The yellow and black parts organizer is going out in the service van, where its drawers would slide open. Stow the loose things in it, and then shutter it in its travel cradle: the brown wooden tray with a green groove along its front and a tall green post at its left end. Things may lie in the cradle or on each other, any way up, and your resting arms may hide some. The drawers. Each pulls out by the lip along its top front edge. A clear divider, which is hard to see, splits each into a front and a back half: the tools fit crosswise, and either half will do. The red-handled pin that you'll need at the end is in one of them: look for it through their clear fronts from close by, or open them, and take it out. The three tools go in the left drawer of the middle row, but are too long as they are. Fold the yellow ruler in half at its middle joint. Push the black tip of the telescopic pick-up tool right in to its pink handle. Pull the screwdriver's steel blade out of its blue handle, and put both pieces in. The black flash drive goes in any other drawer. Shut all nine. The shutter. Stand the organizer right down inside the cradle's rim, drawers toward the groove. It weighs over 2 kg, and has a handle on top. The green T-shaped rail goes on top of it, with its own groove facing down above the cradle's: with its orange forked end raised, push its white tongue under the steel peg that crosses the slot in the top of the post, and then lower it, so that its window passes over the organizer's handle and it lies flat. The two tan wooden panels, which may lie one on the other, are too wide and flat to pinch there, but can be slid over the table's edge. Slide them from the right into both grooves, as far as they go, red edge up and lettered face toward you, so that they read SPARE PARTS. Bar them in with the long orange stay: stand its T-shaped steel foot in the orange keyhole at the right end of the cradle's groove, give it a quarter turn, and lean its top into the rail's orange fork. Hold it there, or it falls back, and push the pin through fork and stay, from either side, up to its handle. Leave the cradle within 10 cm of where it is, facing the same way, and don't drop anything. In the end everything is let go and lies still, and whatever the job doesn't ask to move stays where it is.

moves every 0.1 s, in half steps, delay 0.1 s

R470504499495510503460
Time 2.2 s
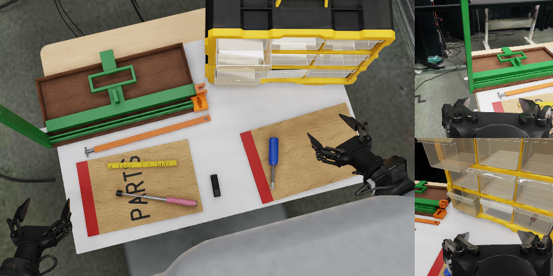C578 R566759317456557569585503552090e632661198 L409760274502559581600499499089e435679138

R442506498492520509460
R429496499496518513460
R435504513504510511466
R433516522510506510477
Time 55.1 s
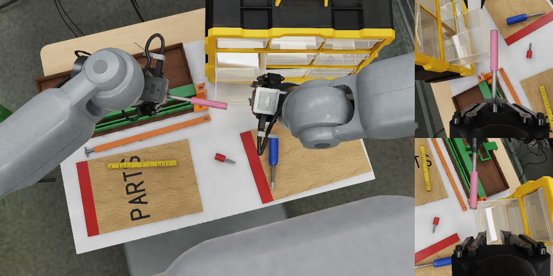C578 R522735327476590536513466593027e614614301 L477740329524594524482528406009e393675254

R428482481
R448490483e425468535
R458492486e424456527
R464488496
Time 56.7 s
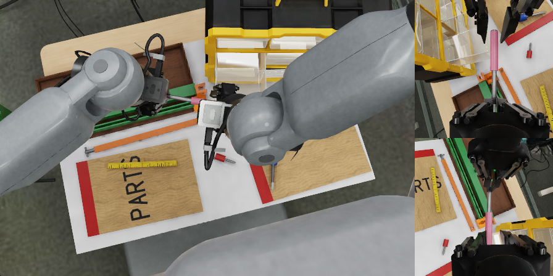C578 R501730321477590536511466593027e575594313 L477740329524594524482528406009e393674255

R499498504
R499498504
R497496504
R497496504
R497496504
R497498504
R497498504
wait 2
R500510502494506497500e493500503
R500530500479514492500e479504506
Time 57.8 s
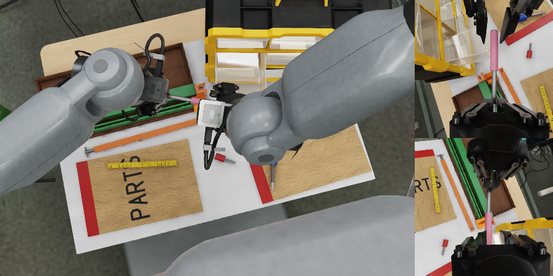C578 R501730321478591536512466593027e573593313 L477740329524594524482528406009e393674255

R496532499475514491500e477504506
R495514507491508496500e487504504
R495502503
R501502496
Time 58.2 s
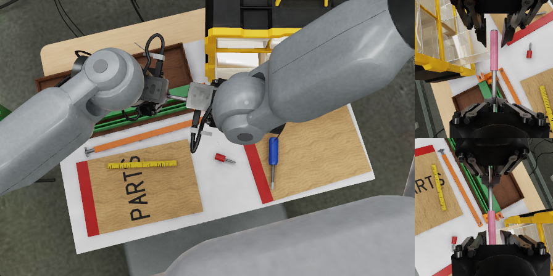C578 R501734321484595527518476595027e570594313 L477740329524594524482528406009e393674255

hold
hold
hold
hold
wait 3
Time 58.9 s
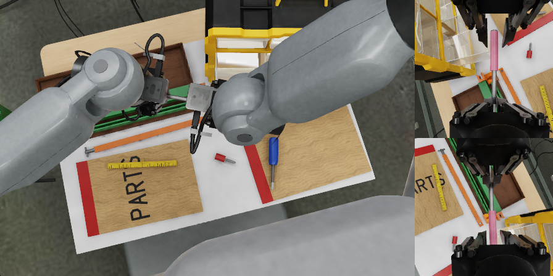C578 R501734321484595527518476595027e570594313 L477740329524594524482528406009e393674255

hold
R505514505500498510500
R509528508502494521500
R516534503500498512500
R510530500
R497518506
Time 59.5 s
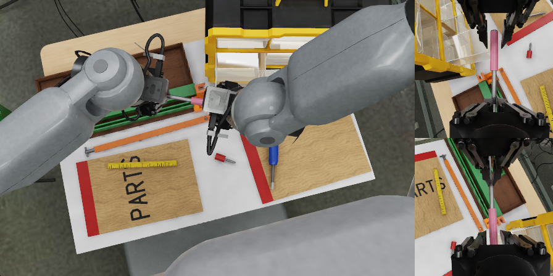C578 R501739322474593527517477596027e576599314 L477740329524594524482528406009e393674255

R497514508
R499506504500500500473e487498502
R499502504500500500473e490494500
R499500504500500498483
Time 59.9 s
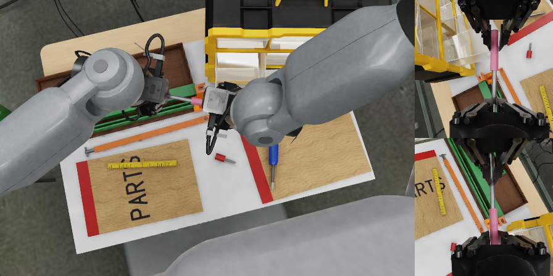C578 R501741323474593527518477596016e575600315 L478740329524594523482528406008e393674254

R500500502500500500486
R500498502500500500486
R500498502500500500486
L500500502500500500521
L500500502500500500521
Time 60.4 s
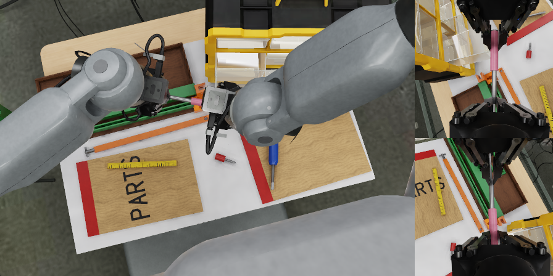C578 R501741323474593527517477596015e574600315 L477740328524594523482528406009e393674254

L500500500500500500517
L500500500500500500506
L502500500
L502502498
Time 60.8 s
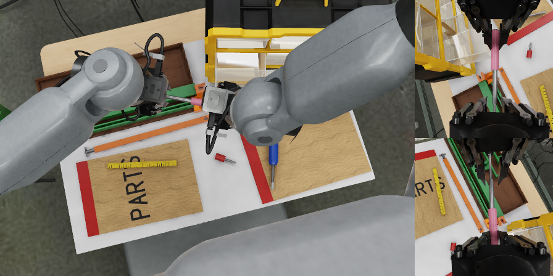C578 R501741323474593527517477596015e574600315 L477740329524594524482528406027e392674253

L502502498
L475504504498504487500
L448506509494508475500
L420512514493504470500
L426510515493504470500
L443510510495502485500
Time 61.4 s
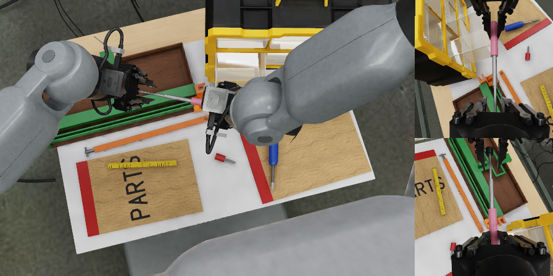C578 R501741323474593527517477596015e574600315 L468740331543588519481529406027e387674245

L460508509
L484504499
L486502499
L494502499498500500473
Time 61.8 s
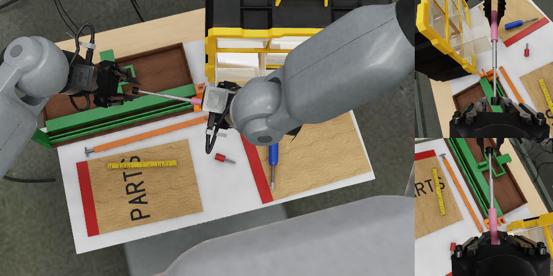C578 R501741323474593527517477596015e574600315 L462741332546587518482529406027e385673241

L496502497498500500473
L498502498500500500482
L500500498500500500486
L500500498500500500486
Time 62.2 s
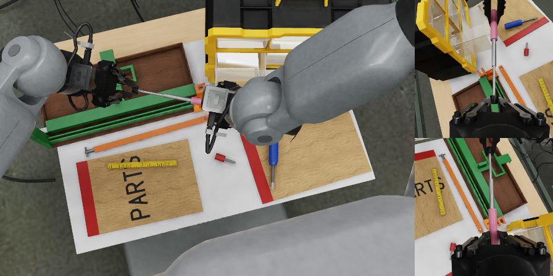C578 R501741323474593527517477596015e574600315 L461741332546587518482529406014e385673241

L500502498500500500486
L507502497
L515500495
L540500491
L565500487
L576498483
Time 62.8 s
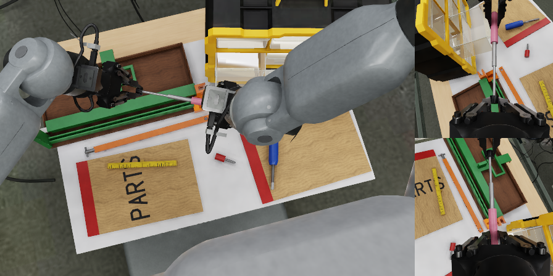C578 R501741323475593527518477596015e574600315 L465741332545587518483528406014e385674242

L574496483
L570496484
L561496487
L551496489
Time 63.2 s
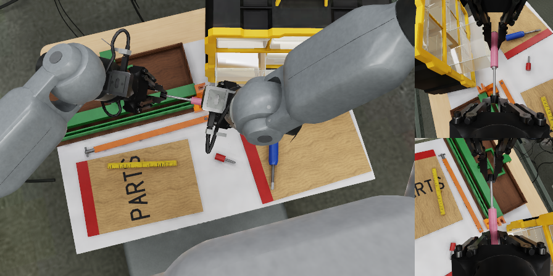C578 R501741323475593527518477596015e574600315 L477741329545588518483528406014e389677246

L532496492
L528496493
L530496493
L532496492
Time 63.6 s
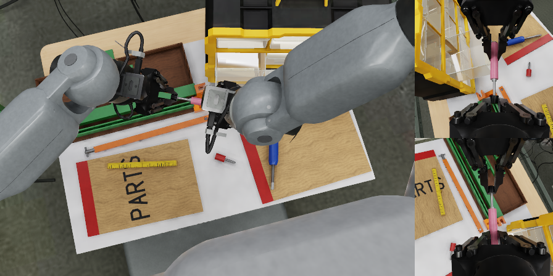C578 R501741323474593527518477596015e574600315 L482741328545587518483528406014e391678248

L526496492
L523496494
L523496494
L523496494
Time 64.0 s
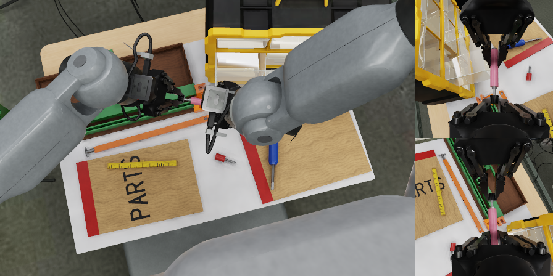C578 R501741323474593527518477596015e574600315 L486741328545588518483528406014e393679249

L523496494
L519496495e510514500
L513496496e508512499
L511496496
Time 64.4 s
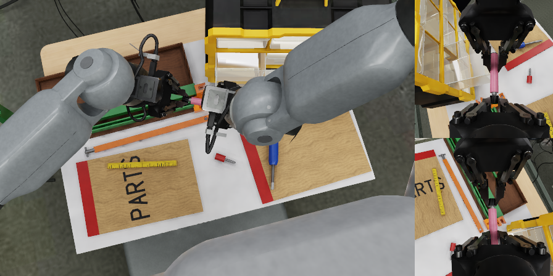C578 R501741323474593527517477596015e574600315 L488741327545587518483528406014e394680250

L509494497
L509494497
L509496497
L509496497
L509494497
L509494497
L509496497
L509496497
L509494497
L509496497
L509496497
L509496497498502498515
L509496497498502498515
L507496497500502498513
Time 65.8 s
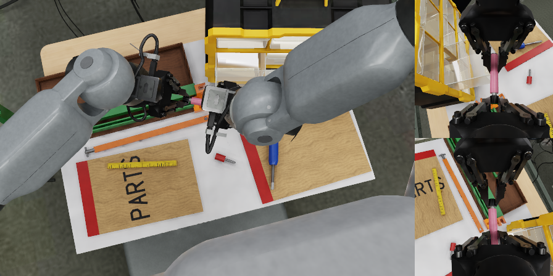C578 R501741323474593527518477596015e574600315 L489741327546587518483528406019e394681250

L503500496500500500505
hold
hold
hold
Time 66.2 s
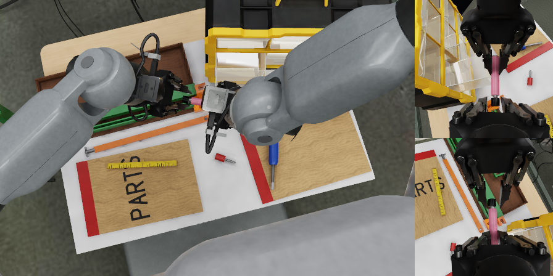C578 R501741323474593527518477596015e575600315 L489740327546587518483529406027e394680250

L495488495
L487474492
R523506518496496499490 L479464494
R546512537490490498490 L481462494
R550510550494494497490 L485470495
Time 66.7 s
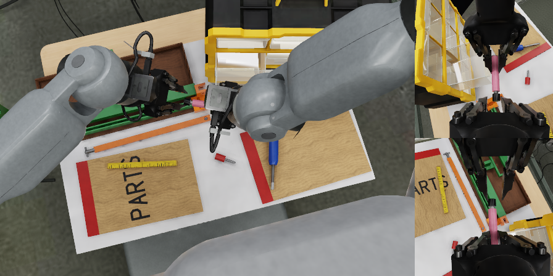C578 R503742323474594523513480597015e576599315 L486736326546587518483528406027e392679249

R549506554494496497490 L492486497
R552510548491492496490 L498496498
R548506551494494497490
R546508551494494499490
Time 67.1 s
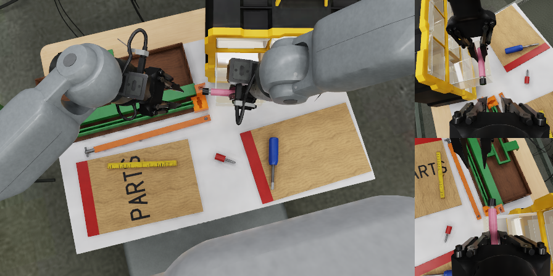C578 R513745331475596515507487599015e583597312 L485733326546587518483529406027e391677248

R552510550492492499490
R548508549494494497490
R525512531 Le493488503
R506516513 Le493488503
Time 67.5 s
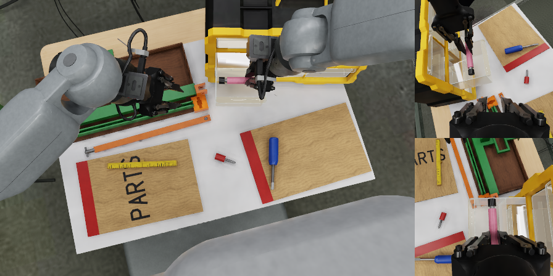C578 R521747339475597508501492600015e585597311 L485733325546587518483528406027e391677249

R502540502 L496502501
R501552504
R501552504
R500530502
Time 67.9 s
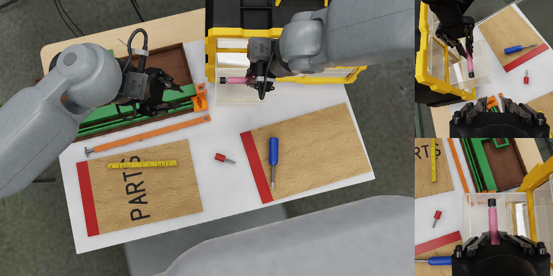C578 R522755340475597509501491600015e583602314 L485733325546587518483528406027e390676249

R500524502
R497524506
R499524504
R499520504
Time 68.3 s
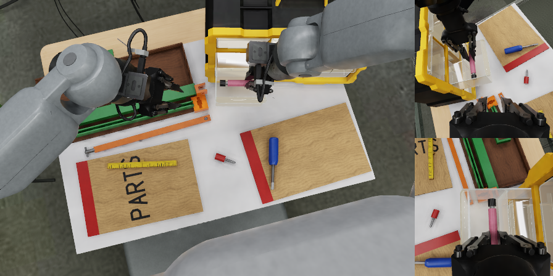C578 R522760341475597508501492600015e582606316 L485733325546587518483528406027e390676249

R499516504
R500514502
R498514502
R497514504
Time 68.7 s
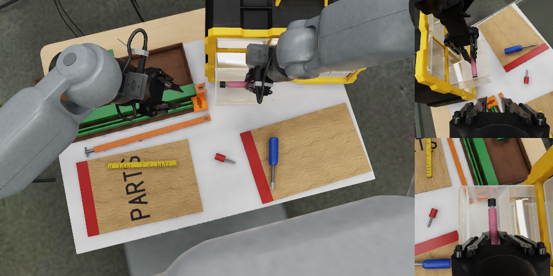C578 R522763341476597508501492600015e581609317 L485733325546587518483528406027e390676249

R497512504
R499508504
hold
hold
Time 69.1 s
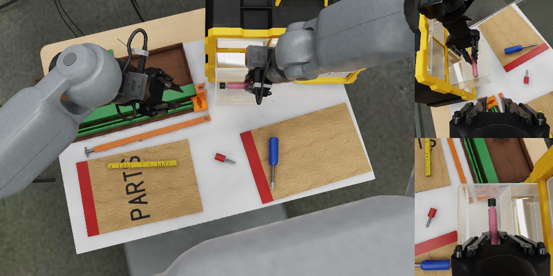C578 R522765341476597508501492600015e580610318 L485733325546587518483528406027e390676249

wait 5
R498498500500500500514
R500498500500500500510
R500500500500500500508
hold
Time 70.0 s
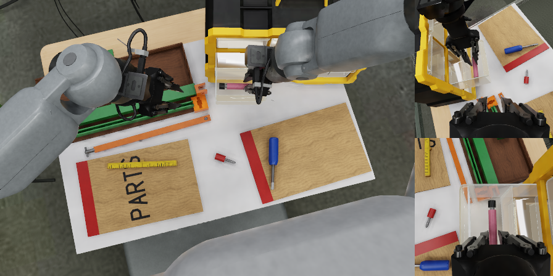C578 R522765341475597508501492600020e580610318 L485733325546587518483528406027e390676249

hold
hold
R501460496
R501420492
R497398495
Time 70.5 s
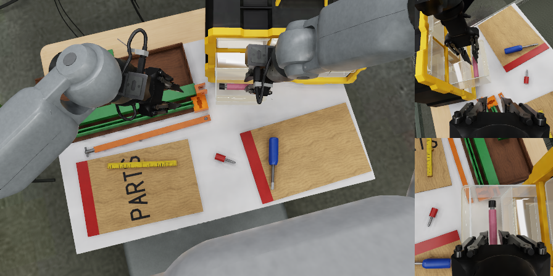C578 R522761341476597508500492600022e581607316 L485733325546587518483528406027e390676249

R499398496
R510436469500516502500
R518474444499530504500
R516498444497522504500
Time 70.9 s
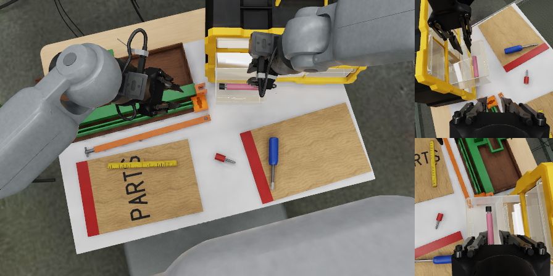C578 R522745340476596511505490599023e587595310 L485733325546587518483528406027e390676249

R516500444497522504500
R522500437498532502500
R514502444496520501500
R512504445497520504500
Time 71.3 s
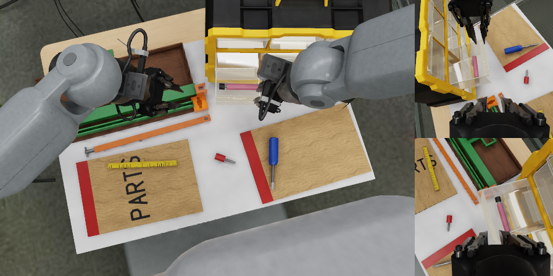C578 R527746327477596515526492596023e595597307 L485733325546587518483528406027e390676249

R521506441499532504500
R522514421493536505500
R520518424495536503500
R518526436495536503500
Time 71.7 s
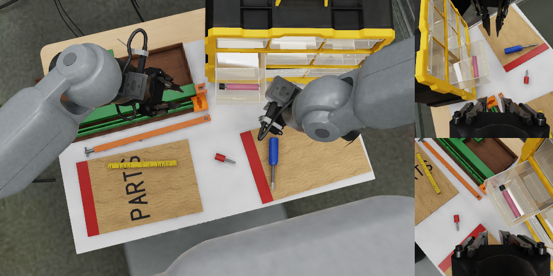C578 R530747318478595521548492588023e601602306 L485733325546587518483528406027e390676249

R516534436493534505500
R518536444495536503500
R519538440495536503500
R515538440493534503500
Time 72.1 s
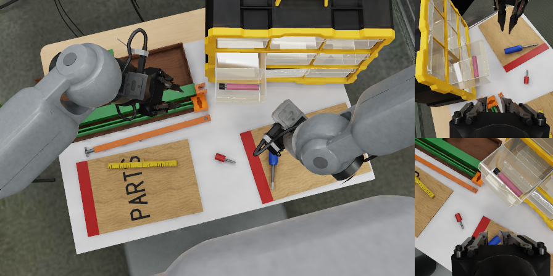C578 R534752309482595526569494572023e603613308 L485733325546587518483528406027e390676249

R517538440493534503500
R516538444495536503500
R519540440493536503500
R516546448493534503500
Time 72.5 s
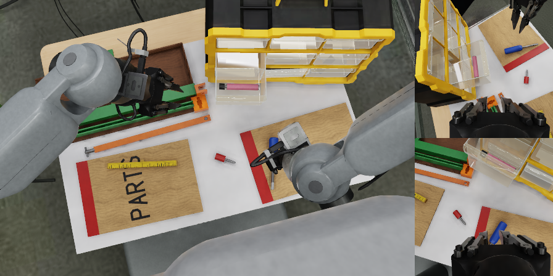C578 R537759300486595530586497551023e602627311 L485733325546587518483528406027e390676249

R514552456495534503500
R512560466496536501500
R512564468496536501500
R508562477496532501500
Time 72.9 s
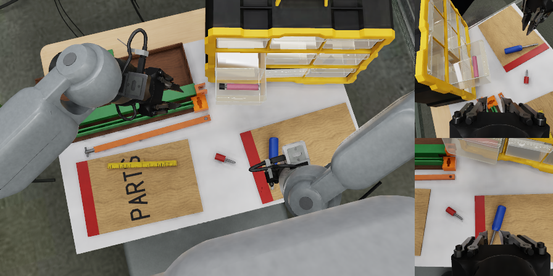C578 R540769294492595531597500526023e601641312 L485733325546587518483528406027e390676249

R510556479496526501500e514570478
R504544487498520502500e523562472
R508526487498514500500
R506520491498512500500
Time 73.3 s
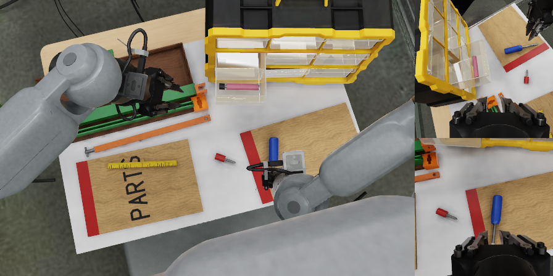C578 R541779291496595531600501509023e602654309 L485733325546587518483528406027e390676249

R503522494498512502500e520530477
R503522494500510502500e525534472
R509518494500510500500
R508516491498508500500
